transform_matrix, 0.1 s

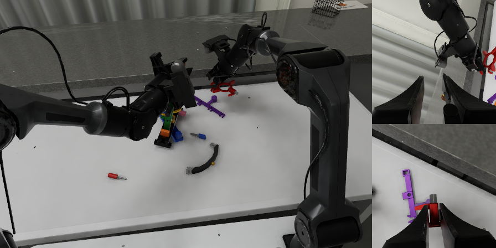R 524 -187 98, 40 23 -88, 51 -86 1, 11. L 383 -66 245, 78 -62 6, -18 -32 -93, 25. Camera -172 -31 582, 72 -4 -70, -9 -99 -4
right matrix: 0.759 0.509 0.405 0.524 0.453 -0.860 0.234 -0.187 0.467 0.006 -0.884 0.098; gripper: 0.011
left matrix: -0.593 -0.181 0.785 0.383 -0.720 -0.316 -0.617 -0.066 0.360 -0.931 0.057 0.245; gripper: 0.025

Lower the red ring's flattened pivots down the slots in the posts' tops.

right matrix: 0.761 0.534 0.368 0.505 0.483 -0.845 0.229 -0.158 0.433 0.003 -0.901 0.108; gripper: 0.000
left matrix: -0.603 -0.182 0.776 0.371 -0.741 -0.232 -0.630 -0.073 0.295 -0.955 0.005 0.204; gripper: 0.026
